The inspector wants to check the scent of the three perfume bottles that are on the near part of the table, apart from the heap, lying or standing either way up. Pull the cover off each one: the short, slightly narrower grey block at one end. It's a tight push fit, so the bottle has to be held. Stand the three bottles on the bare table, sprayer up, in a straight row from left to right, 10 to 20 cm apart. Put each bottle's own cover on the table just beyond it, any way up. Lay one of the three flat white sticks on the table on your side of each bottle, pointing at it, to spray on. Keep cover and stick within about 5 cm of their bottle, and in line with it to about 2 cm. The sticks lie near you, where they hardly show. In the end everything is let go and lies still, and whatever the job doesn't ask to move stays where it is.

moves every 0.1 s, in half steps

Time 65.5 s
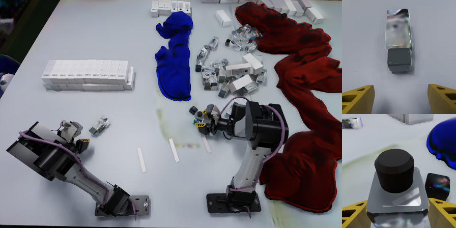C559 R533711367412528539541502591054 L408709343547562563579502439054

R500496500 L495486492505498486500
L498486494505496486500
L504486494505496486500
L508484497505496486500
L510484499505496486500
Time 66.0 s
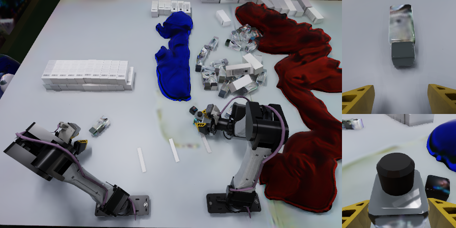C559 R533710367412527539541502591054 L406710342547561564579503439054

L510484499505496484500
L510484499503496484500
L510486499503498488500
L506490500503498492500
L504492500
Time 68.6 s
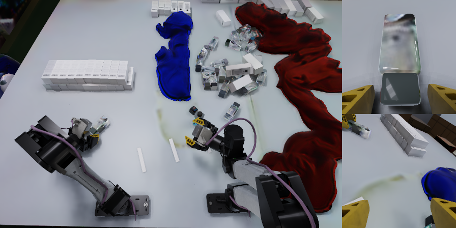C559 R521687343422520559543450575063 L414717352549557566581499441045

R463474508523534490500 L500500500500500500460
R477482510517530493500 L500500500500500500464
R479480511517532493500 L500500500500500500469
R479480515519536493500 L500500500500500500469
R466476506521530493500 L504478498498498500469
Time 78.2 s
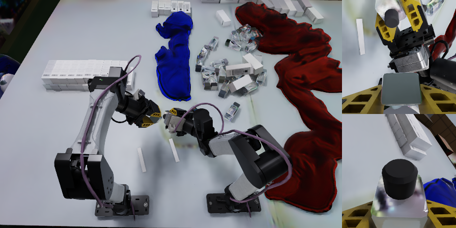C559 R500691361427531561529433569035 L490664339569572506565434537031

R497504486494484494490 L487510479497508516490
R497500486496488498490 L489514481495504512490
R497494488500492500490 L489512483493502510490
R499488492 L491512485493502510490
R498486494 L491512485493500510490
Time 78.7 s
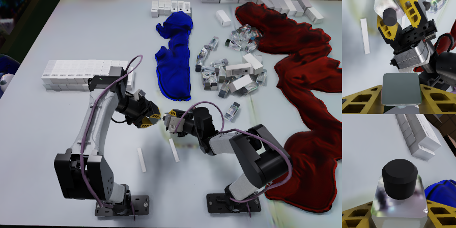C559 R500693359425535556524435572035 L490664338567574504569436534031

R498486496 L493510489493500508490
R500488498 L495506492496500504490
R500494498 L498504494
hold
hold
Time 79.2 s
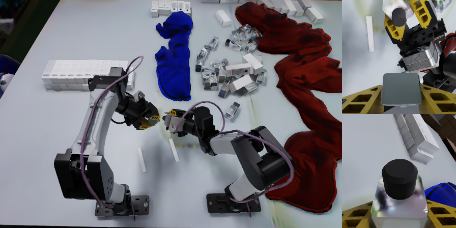C559 R500692359424533556524434571035 L489665337565576503570438535031

hold
R500506498494502504490
R500510498487504509490
R498518496477506516490
R496526494468508524490
R496538494460510529490
R497548490454510531490
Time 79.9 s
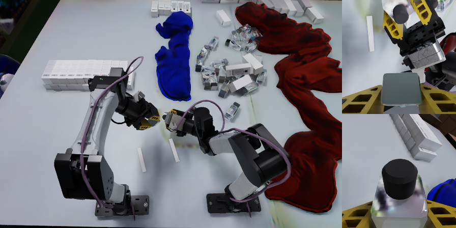C559 R499693359422532554533447578035 L489665336565576503570439536031

R497548488452510533490
R497542488451510537490
R495540490453512537490
R495538490453512537490
R495540490455512535490
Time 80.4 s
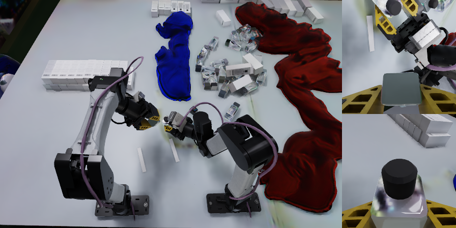C559 R498701358420531551546478586035 L489665336565576502570439536031

R495540490457510535490
R497544490466508528490
R499546490477506520490
R501536492487504513490
R501526492493502510490
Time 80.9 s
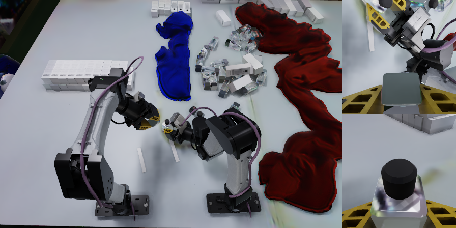C559 R498709357419530550552498586035 L489665336565576502570439536031

R501514492496502506490
R503510492
R503512492
R503516490
R503516490 L491506515494496502490
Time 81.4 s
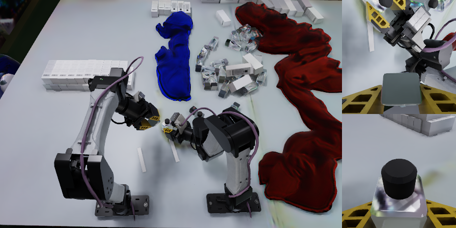C559 R497708357418528550552499585035 L489665336565576502570439536031

R503518490 L482514529486494503490
R505520492 L470528552475490508490
R504518494 L461540567467486510490
R502514496 L464536554473488510490
R502514496496500498520 L469544546471488514490
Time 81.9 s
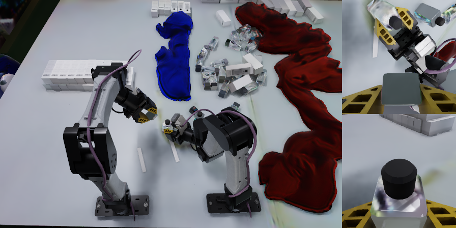C559 R498709357418527551552499585035 L485671346564577496569445547031

R502514496496500498520 L473548546467486516490
R502514496496500498519 L475548548467486516490
R502514494 L481564549465486518490
R502512496 L489570543463484519490
R502510496 L493568542464484522490
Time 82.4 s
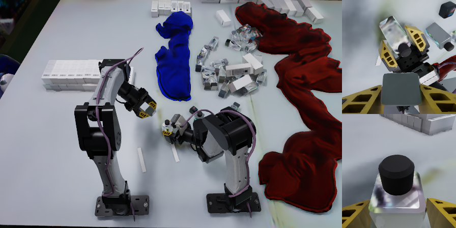C559 R498710356418527551552500585054 L483681357559579486568459561031

R513502491 L503572538464486522490
R525496484496502498500 L514576535464486522490
R535486480 L520580535464486522490
R545468481494506500500 L524584532466484524490
R551456481494510500500 L526586528468484524490
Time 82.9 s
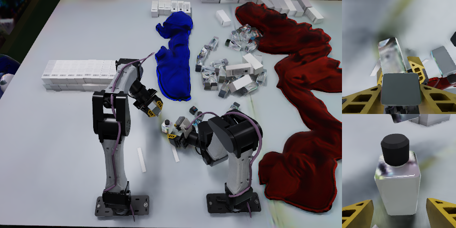C559 R504709353420531552555503583054 L489695364553581475567478571031

R556458478490514499500 L526586524470484524490
R539476483490510497500 L515562519479488519490
R539490485480514497500 L511566517481490519490
R547496485472520494500 L511572513481490519490
R545496485472520494500 L509570513483492517490
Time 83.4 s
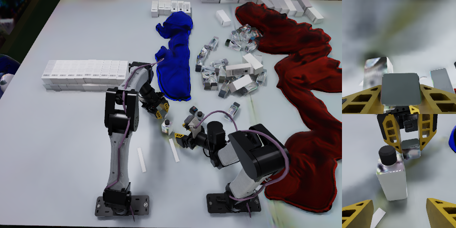C559 R513702349425534556562508578054 L495707368549581469564491577031

R551496489468526492500 L506570506483492515490
R557510490461530489500 L502560502487494513490
R569512491455538489500 L496546504491496511490
R573508495453542489500 L492538503493498510490
R572506499451542489500 L490532499493498510490
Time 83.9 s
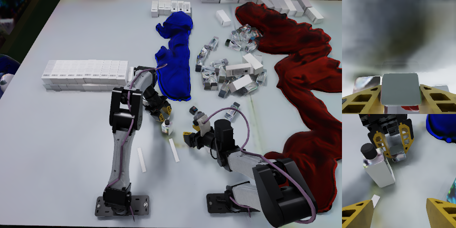C559 R523699348437547561575519563054 L497714369547581466562496578031

R572506501451542487500 L488526499493500510490
R574508499451542487505 L488522497493500508490
R574508499451542487505 L488522495493500508490
R574506501453542487506 L488524495493500508490
R574502505455542489500 L488524495493500508490
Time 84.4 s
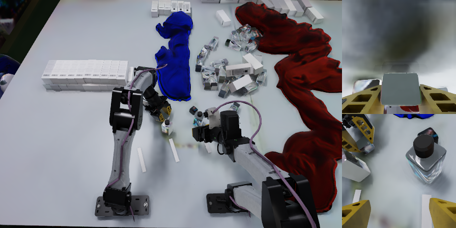C559 R535699350455567559589528536061 L497715369547582466562497578031

R574500509455542489500 L490522495493500508490
R573504511455542489500 L492516497496500506490
R571504515455540487500 L496506500498500504519
R571502519457540487500 L496504498498500504519
R571500523457540487500 L496504498498500502517
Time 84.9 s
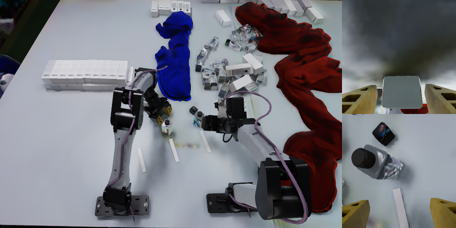C559 R547699356472583548596529505062 L496718369544582465562500578048

R572500525459540487500
R572500529457540487500
R572502529457540487500
R570502533457540487500
R570502531457540487500
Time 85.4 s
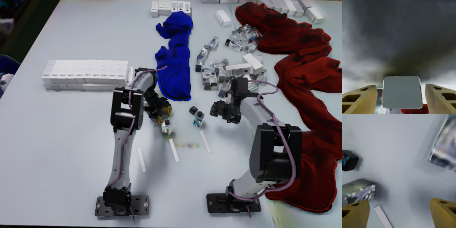C559 R559700366485594531594523476062 L496718369544582465562500578048

R570502531455540487500
R568502527457538487500
R552500508465528488500
R544500497469524490500
R539496493471520490500
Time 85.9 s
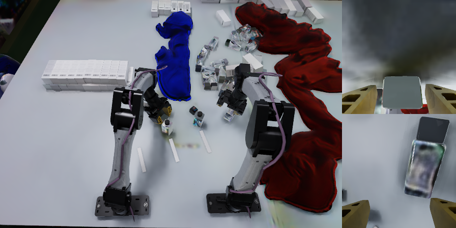C559 R568702376494599515589512455062 L496718369544582465562500578048

R538496501473520490500
R536496500475518490500
R527494490478514493500
R523492486480510493500
R523492486482510493500
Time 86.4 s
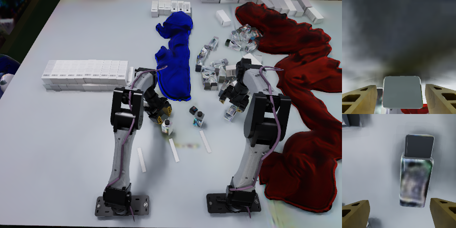C559 R572703380496600507585507447062 L496718369544582465562500578048

R525492492482510493500
R524494494483510491500
R525494492483510491500
R521494487484506493500
R517492483486504493500
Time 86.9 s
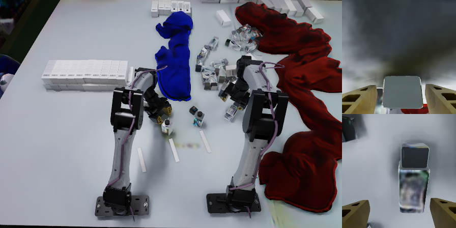C559 R574703382498600502582503443062 L496718369544582465562500578048

R515492479488502493500
R513490481490502493500
R513490483490502493500
R513490483492502493500
R511492487492502495500
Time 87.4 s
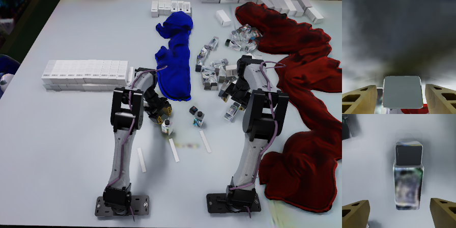C559 R575702381499600499582500442062 L496718369544582465562500578048

R509496489494500496500
R504498494
hold
hold
hold
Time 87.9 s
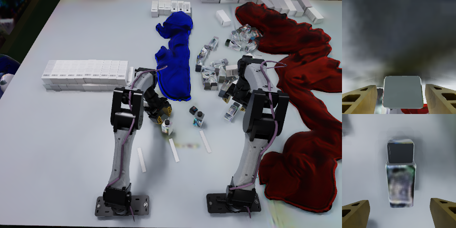C559 R576702379501600497581498442062 L496718368544582464562500578048

hold
R500522500502500502500 L492480505
R500542498502502502500 L483460511
R500562496 L479432511502498496500
R500570496 L473410510507494492500
R502562504 L474408504507494490500
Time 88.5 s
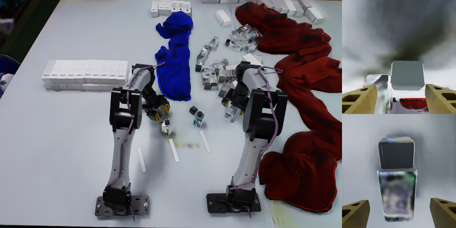C559 R576710378501600496581497442062 L493712368546580461561504579048

R501550508 L487396487513492485500
R501540510 L500380476520488477500
R499532508 L509370463522486473500
R500526504 L509398483524490478500
R498522500 L509412489526488478507
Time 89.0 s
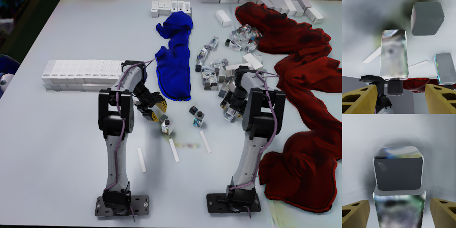C559 R576716379501600498581498442062 L492696361557575466555497584050

R498520498 L509420483524486476507
R498520498 L508412468524484474505
R498518496 L509418487528486478500
R498516496 L511412489530486478500
R498512494 L511414483526484476500
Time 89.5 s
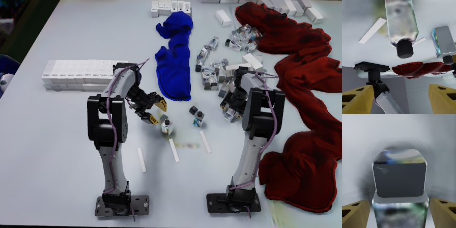C559 R576717379501600498581498442062 L494685353568568473547487587056

R498512496 L510410469524482474500
R498512494 L507422482524484478500
R498512494 L509416483526484478500
R498510496 L510416477524482476500
R498504500 L508414468522482473500
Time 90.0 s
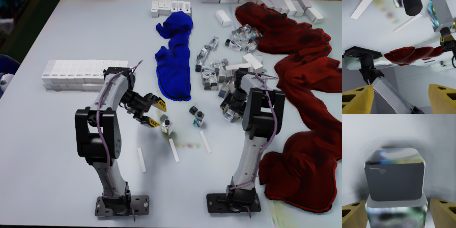C559 R577718378501600498581498441062 L495673345578560483536479591056

L508406466524482474500
L510406469524482472500
R496500500500502500460 L509430481519486479500
R498500500500502500460 L506454494517492485500
R498500498498500500460 L504472506515494491500
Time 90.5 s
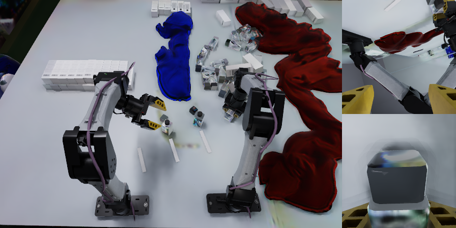C559 R576718379501600498581499441035 L496662339585552492527471592056

R498500498498500500467 L501480508514496495500
R498500498498500500467 L499482508514496495500
R498500498498500500467 L499482508516498495500
L500484506514498497500
L500486504512498499500
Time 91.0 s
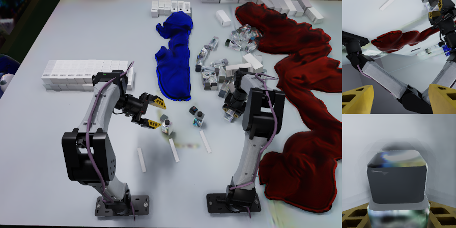C559 R576718379501600498580499441035 L496661340586551495525467591056

R500478498 L500492502508500499500
R498458496498498500490
R491444487500486500490
R485432483504476500490
R476444474506462500490
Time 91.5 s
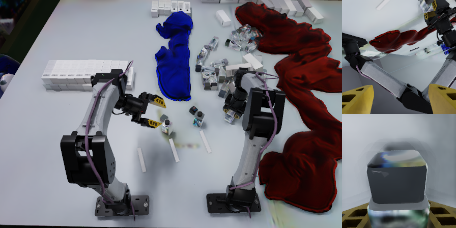C559 R576716375500600493583496444035 L496660340586550497524464590056

R466450468510452501490
R461464461510444501490
R462474465512442501490
R467484478514446499490
R471488486516448499490
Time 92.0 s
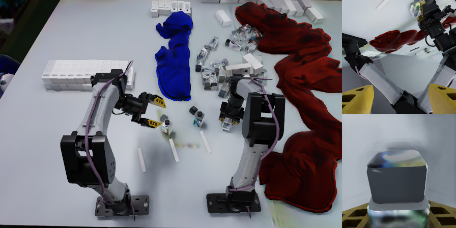C559 R569716365500599490595497470035 L496660340586550497524464590056

R480494501518460499490
R487500509518472499490
R495496520518482499490
R497498520516488499490
R497496518514490499490
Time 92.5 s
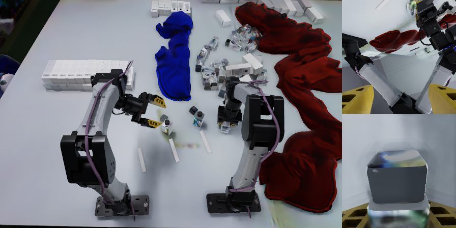C559 R567718363501600493598498482035 L496660340586550497524464590056

R495496516512492501490
R495496514510492501490
R495496514510494501490
R497496512510494499490
R497498512508494499490
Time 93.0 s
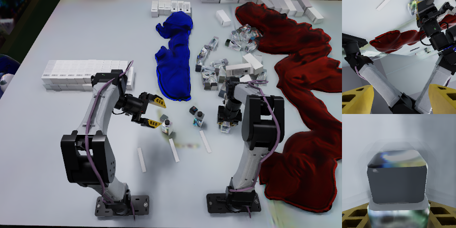C559 R567718364501600495599499483035 L496660340586550497524464590056

R497498510508496499490
R497498508506496500490
R498498504504498500525
R498498502502498500525
R498498500500500500522
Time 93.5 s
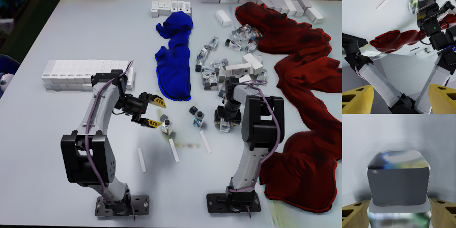C559 R567719365501600498599499485058 L496660340586550496524464590056

R500494500
R500494500
R500494500
R500494500
R502494500
R502472502
R502448504
R501432508498500500500
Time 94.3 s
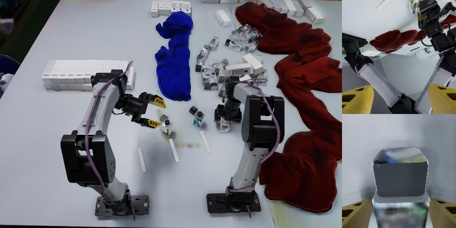C559 R567715365501600497599499485058 L496660340586550496524464590056

R502428506496500500500
R502436502492500501500
R500452494490500501500
R501466488488500501500
R503480492482500503506
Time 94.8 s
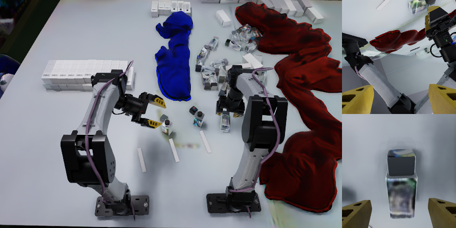C559 R567704368501600496599499485060 L496660340586550496524464590056

R502488496476500502506
R504498502472500504500
R504510496468500504500
R505510488464500506500
R503506486461500507500
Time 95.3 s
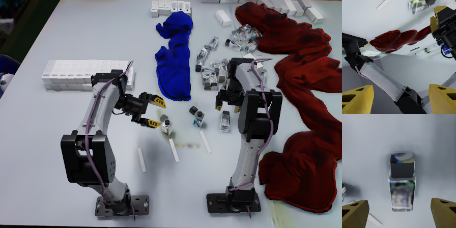C559 R567701373500599484599498486064 L496660340586550496524464590056

R501506482470500506500
R502508476476502504500
R502510472480502505500
R501510480486502503500
R503512488490502503500
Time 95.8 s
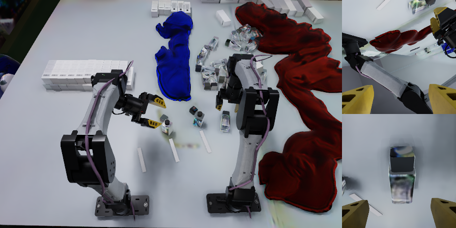C559 R567700371499597476599498487064 L496660340586550496524464590056

R503514490490502503500
R503514492492502503500
R502510496
hold
hold
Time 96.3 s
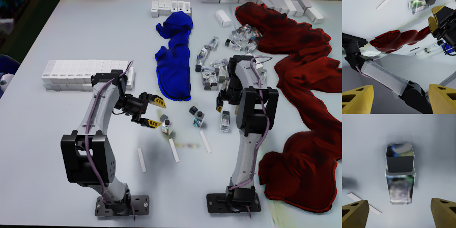C559 R567702370497596472599499486064 L496660340586550496524464590056

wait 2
R498518494
R499538484
R498564476
R498572478506502498500
R498554494512502499500
R499536508518502497500
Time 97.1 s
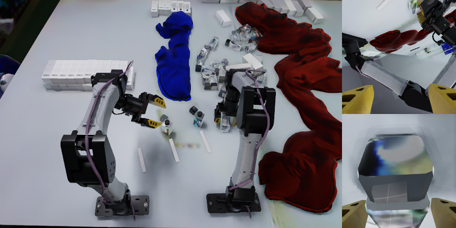C559 R567716362497593465599498486064 L496660340586550496524464590056

R501514520520502497500
R501504518518502497500
R501494514514502499500
R499492512512502499500
R499492512512502499500
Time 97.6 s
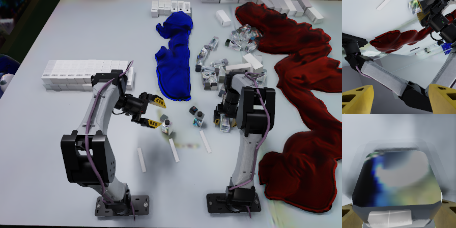C559 R567719363497595468599499486064 L496660340586550496524464590056

R499492512512502499500
R501492512512502499500
R501492512512502499500
R499492510510502499460
R500492506506502498460
R500494500502502498460
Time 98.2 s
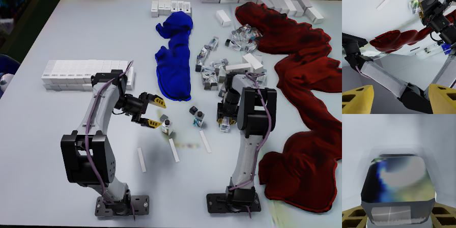C559 R567718365497596473599499485035 L496660340586550496524464590056

R500494496498500500467
R500494494498500500467
R500494496498500500467
R500496496
R500496496
R496474494498498500490
R494452494500496500490
R483428491510486503490
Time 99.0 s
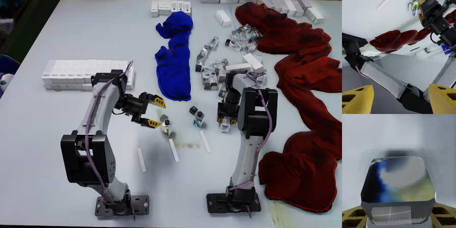C559 R567715364497596473599499485035 L496660340586550496524464590056

R474412492520478505490
R461420489528468508490
R451440481527460510490
R447466480527456512490
R448478492529456512490
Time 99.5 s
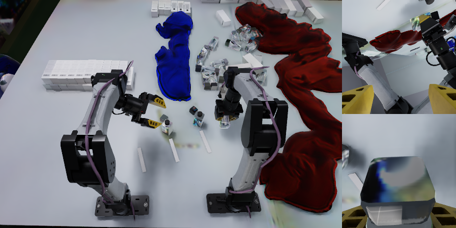C559 R560699359496599489600504503035 L496660340586550496524464590056

R448480502535456512490
R447476508539456513490
R445472510541454513490
R445472512541454513490
R443474512541454513490
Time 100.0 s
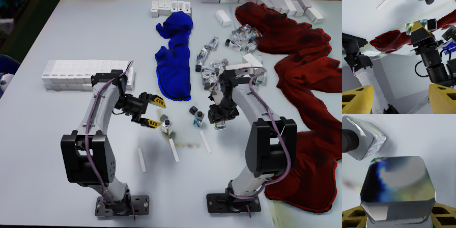C559 R551693355490599507595507529035 L496660340586550496524464590056

R443476512541454515490
R441476512541454515490
R441474514541454515490
R439474516543454515490
R437474516543454515490
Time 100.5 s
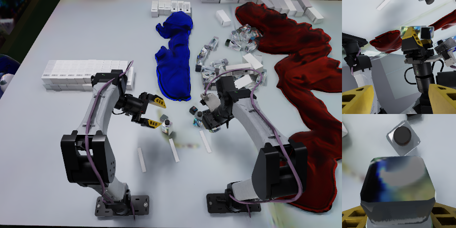C559 R543689350480595522584506554035 L496660340586550496524464590056

R435474516545454515490
R435472516545454515490
R433472517545454515490
R433470517547454517490
R433470517547454517490
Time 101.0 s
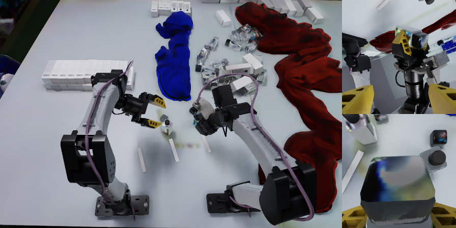C559 R533686346466588534568498573035 L496660340586550496524464590056

R431468515547454517490
R429466517549452517490
R427464517549452517490
R429464515549452519490
R431464515549456519490
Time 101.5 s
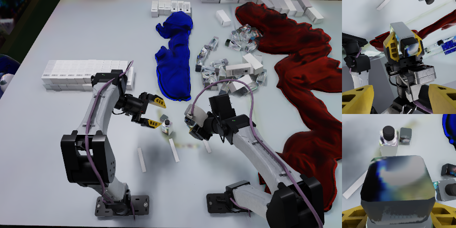C559 R524684343451578539548487587035 L496660340586550496524464590056

R443466518541464517490
R447466518539468515490
R450464521535472514490
R453468517533474514490
R457468517531474514490
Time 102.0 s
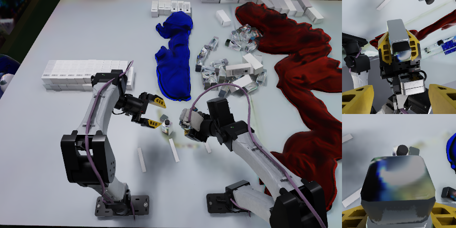C559 R519683342441570540535477591035 L496660340586550496524464590056

R459468515531476514490
R459468515531476514490
R457468513529476514490
R463470515527480512490
R469470518523486512490
